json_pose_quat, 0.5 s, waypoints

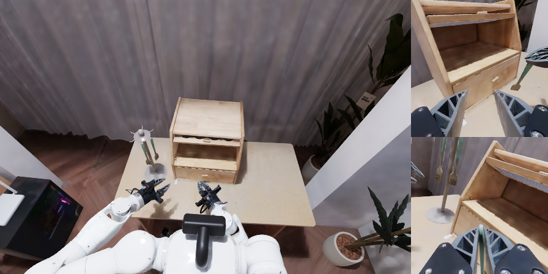R 367 33 228, 81 55 -21, 59 -74 33, 7. L 352 213 238, 73 -60 -32, -64 -77 -4, 33. Camera -120 -8 1198, 64 3 -77, 6 -100 2
{"right": {"position": [0.367, 0.033, 0.228], "rotation": [0.080, -0.693, -0.354, -0.623], "gripper": 0.007}, "left": {"position": [0.352, 0.213, 0.238], "rotation": [0.183, 0.761, -0.288, 0.552], "gripper": 0.033}}

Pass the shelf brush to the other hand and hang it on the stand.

{"right": {"position": [0.368, 0.028, 0.227], "rotation": [0.177, -0.725, -0.284, -0.602], "gripper": 0.000}, "left": {"position": [0.341, 0.143, 0.214], "rotation": [0.211, 0.726, -0.331, 0.565], "gripper": 0.034}}
